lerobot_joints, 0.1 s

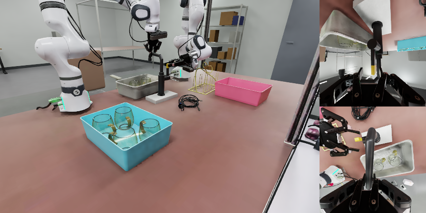R joints 0 -12 72 -124 32 123 70, 79 28 293, -21 18 -96, -23 -97 -13, 27. L joints -15 5 -26 -149 -97 110 -27, 200 57 230, -41 -88 -24, 90 -43 1, 54. Camera 990 -823 429, -64 65 -40, 71 70 1
{"right_j1.pos": 0.1, "right_j2.pos": -12.5, "right_j3.pos": 72.5, "right_j4.pos": -123.6, "right_j5.pos": 31.7, "right_j6.pos": 123.0, "right_j7.pos": 69.7, "right_grip.pos": 31, "left_j1.pos": -15.0, "left_j2.pos": 4.6, "left_j3.pos": -26.4, "left_j4.pos": -149.0, "left_j5.pos": -96.7, "left_j6.pos": 110.0, "left_j7.pos": -27.1, "left_grip.pos": 62}

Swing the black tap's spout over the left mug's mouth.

{"right_j1.pos": 2.4, "right_j2.pos": -13.4, "right_j3.pos": 70.6, "right_j4.pos": -125.8, "right_j5.pos": 32.4, "right_j6.pos": 121.6, "right_j7.pos": 64.7, "right_grip.pos": 32, "left_j1.pos": -15.4, "left_j2.pos": 6.8, "left_j3.pos": -26.8, "left_j4.pos": -147.6, "left_j5.pos": -97.9, "left_j6.pos": 110.5, "left_j7.pos": -25.3, "left_grip.pos": 62}
